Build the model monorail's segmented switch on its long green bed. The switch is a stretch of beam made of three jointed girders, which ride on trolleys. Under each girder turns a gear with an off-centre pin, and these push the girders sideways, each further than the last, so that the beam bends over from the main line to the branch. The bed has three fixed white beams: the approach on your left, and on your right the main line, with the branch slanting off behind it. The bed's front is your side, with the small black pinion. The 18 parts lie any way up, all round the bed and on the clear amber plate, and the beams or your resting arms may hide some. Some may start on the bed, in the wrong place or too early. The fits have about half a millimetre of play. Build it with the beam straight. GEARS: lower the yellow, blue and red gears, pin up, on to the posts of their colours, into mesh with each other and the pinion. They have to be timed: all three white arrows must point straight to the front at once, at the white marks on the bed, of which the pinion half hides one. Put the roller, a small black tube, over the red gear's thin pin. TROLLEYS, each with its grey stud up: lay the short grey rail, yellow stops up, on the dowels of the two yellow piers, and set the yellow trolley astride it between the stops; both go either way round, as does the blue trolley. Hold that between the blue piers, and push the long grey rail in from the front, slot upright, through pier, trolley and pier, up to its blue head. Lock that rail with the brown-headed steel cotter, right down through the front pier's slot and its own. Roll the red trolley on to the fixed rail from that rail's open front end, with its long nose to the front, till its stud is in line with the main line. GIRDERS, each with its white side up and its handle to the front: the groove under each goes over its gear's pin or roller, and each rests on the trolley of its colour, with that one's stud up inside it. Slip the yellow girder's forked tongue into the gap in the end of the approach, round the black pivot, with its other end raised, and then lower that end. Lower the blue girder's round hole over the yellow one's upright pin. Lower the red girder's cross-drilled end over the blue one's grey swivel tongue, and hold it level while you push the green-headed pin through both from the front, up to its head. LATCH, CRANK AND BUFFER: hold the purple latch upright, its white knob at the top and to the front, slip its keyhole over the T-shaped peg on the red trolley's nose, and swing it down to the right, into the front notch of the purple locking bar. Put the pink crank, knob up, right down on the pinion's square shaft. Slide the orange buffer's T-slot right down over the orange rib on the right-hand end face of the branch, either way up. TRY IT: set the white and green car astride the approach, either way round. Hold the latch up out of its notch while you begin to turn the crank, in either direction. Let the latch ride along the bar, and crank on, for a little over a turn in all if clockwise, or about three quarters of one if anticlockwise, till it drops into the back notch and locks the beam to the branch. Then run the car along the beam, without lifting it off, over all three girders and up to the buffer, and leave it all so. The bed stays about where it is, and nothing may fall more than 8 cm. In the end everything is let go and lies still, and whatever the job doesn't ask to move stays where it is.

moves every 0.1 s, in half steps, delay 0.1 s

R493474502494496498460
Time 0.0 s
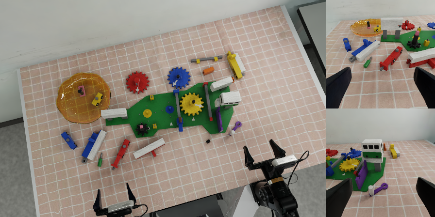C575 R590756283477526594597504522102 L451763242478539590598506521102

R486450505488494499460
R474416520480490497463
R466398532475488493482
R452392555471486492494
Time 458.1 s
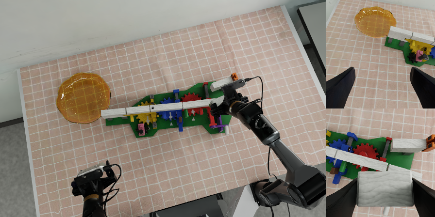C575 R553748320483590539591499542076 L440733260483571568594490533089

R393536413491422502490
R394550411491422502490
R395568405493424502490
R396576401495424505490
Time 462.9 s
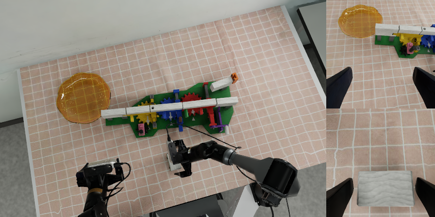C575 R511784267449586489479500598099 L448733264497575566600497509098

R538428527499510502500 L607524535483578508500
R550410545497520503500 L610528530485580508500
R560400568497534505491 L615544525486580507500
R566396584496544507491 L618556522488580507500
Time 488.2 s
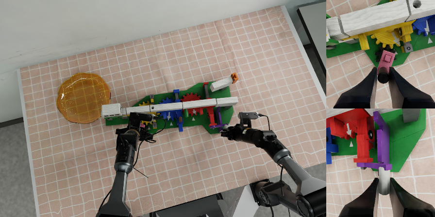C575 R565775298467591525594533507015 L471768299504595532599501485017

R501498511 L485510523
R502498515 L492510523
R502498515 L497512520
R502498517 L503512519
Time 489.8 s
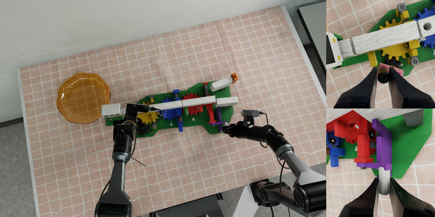C575 R565776301454586524589545508015 L469768308504595532599501485017

L505514497
R502502501498502499521 L502514499
R502502501498502499521 L499514498
R502500501498502499515 L499514498
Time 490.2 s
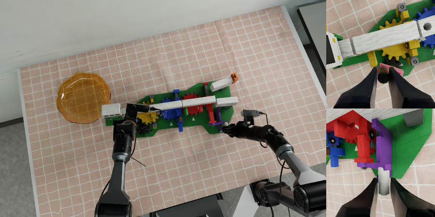C575 R565777301454586523589546506033 L469768308504595532599501485017

R501496502 L501514498
R512472495504498499500 L501514498
R524448488506496500500 L501514498
R515438469517478490500 L501514498
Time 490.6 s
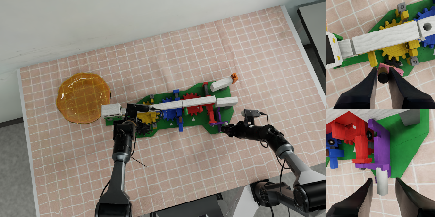C575 R566776301455586524589546505034 L469768308504595532599501485017

R497440451528462481500 L501514498
R483452448538452475526 L511512507
R477464446540448474526 L519512513
R478474451539450477513 L526512517
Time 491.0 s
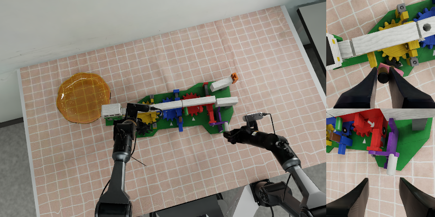C575 R566767293457586528589535528052 L469768308505595532599500485017

R479474463540456482500 L531514515
R483476472539462486500 L535514507
R485476479536468489500 L537514502
R489480487529474491500 L539514494
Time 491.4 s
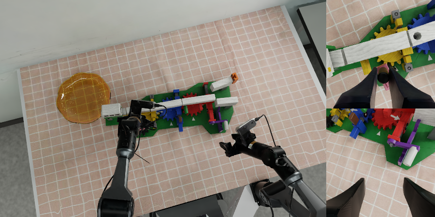C575 R563765286457584534582520554059 L473768311504595532599501485017

R490480491524480494500 L544514489
R495484497518488496500 L545516481
R498488501513492497500 L543516472
R501490504508496500500 L534516466
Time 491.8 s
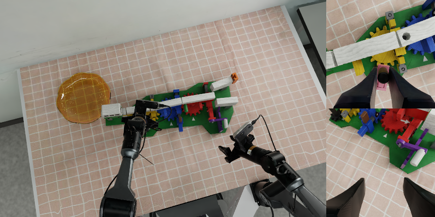C575 R561764284456582537576511564059 L478768311503594533599502485017

R501490504506498500500 L530516458494502500490
R501490504506498500500 L522518450492502500490
R499490502506500502500 L515518446492502500490
R499492502 L500518446489500501490
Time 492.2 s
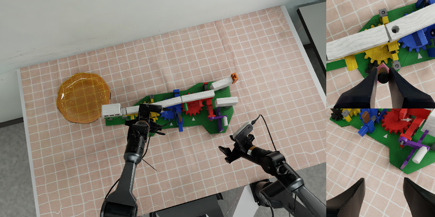C575 R561763284456581538575510565059 L481768307504594535599502484017

R499496502 L487518447489498501490
L478518451489500503490
L471518453489500503490
L466516464491500504490
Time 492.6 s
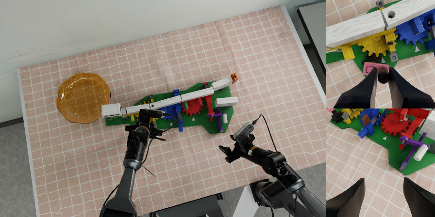C575 R561763284456581540575510565059 L481768302505594534599500484017

L460516471491498504490
L461514477491498504490
L457514482493498504490
L456514486493498504490
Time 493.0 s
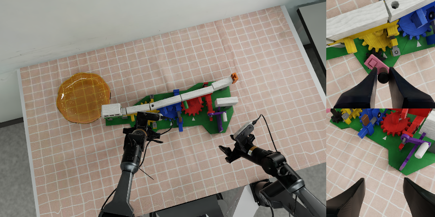C575 R561763284456580540576510565059 L479768300506594533599499484017

L457514490493498504490
L460514493495498505490
L463514498497498505490
L469514500497498505490
